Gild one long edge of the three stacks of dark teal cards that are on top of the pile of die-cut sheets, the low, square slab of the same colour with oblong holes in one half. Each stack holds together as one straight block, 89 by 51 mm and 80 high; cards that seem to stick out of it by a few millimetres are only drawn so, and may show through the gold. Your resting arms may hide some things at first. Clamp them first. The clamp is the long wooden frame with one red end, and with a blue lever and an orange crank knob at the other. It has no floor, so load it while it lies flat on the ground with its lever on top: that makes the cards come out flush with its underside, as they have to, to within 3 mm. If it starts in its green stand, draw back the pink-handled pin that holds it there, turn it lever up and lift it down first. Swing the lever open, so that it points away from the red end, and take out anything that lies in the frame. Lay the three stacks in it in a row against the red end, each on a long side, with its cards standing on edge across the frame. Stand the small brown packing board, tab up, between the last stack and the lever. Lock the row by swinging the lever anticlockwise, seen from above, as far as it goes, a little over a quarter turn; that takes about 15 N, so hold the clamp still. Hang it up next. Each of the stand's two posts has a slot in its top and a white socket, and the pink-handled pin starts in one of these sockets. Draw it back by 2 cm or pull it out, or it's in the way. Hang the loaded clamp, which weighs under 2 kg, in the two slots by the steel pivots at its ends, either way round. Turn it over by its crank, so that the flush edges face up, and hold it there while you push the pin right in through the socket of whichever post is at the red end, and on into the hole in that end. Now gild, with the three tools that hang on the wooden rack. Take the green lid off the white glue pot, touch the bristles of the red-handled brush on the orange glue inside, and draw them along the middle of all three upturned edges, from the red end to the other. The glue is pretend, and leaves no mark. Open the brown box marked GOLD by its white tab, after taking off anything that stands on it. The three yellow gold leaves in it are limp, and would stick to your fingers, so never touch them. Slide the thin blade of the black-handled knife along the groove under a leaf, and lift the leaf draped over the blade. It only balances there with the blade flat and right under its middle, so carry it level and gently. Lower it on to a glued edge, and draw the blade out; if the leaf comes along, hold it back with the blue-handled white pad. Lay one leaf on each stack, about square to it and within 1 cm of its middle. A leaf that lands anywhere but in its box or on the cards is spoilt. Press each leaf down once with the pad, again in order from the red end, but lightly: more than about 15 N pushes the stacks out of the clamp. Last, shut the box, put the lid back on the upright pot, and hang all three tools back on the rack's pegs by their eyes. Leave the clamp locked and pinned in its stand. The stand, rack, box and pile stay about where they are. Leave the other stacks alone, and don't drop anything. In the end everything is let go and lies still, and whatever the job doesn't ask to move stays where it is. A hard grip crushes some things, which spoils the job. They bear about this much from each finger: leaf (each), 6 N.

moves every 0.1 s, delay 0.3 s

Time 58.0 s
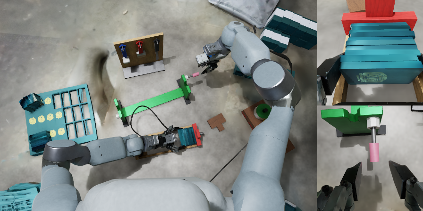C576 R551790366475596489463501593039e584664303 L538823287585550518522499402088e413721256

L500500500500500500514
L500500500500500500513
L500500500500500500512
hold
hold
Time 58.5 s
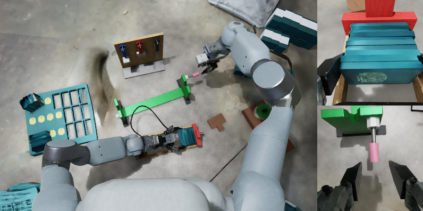C576 R551790366475596489463501593039e584664303 L538823287585550518522499402093e413720256

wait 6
L496486499
L492472498
L491463498
L497473497
L493475502500498498500
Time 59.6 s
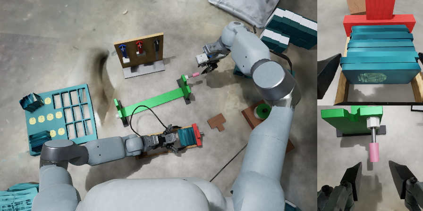C576 R551790366475596489463501593039e584664303 L536820287584550519522499402100e411719256

L484474506500496498500
L478471509500496498500
L477474512501495498500
L475479515501493497500e478489484
L475483515500493497500e481491483
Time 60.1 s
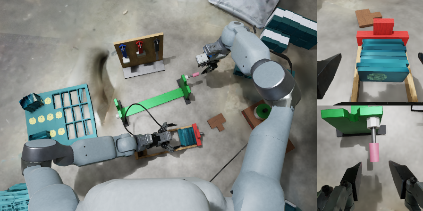C576 R551790366475596489463501593039e584664303 L530806288585549522526498403100e399712255

L474484514500493497500
L473482515500493497500
L473485515500493497500
L473485515501493497500
L472486514501492498500
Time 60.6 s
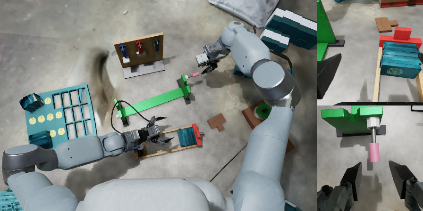C576 R551790366475596489463501593039e584664303 L517797297584545532537498407100e388706250

L472487513500492498500
L472487512500492497500
L469488513500492497500
L469490511500492498500
L469491511500491498500e490491483
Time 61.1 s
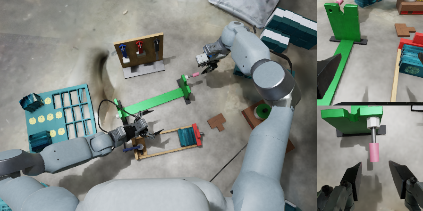C576 R551790366475596489463501593039e584664303 L503790305580540544549496413100e381699245

L468492509500491497500e490492482
L468493508500491498500
L466495508500491499500
L466495507500490498500
L466497506500490498500
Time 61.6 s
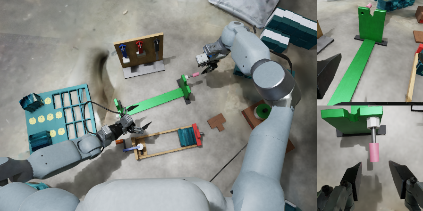C576 R551790366475596489463501593039e585664303 L487785312574537556562494422100e375694238

R504502492500505501515 L467499504500491498500
R508505483501510502515 L465499504500490498500
R510507477500510503511 L464501504500490499500e495495483
R507507475500509504500 L465501503500490499500e496496482
R507507476500511504500 L463501503499489499500
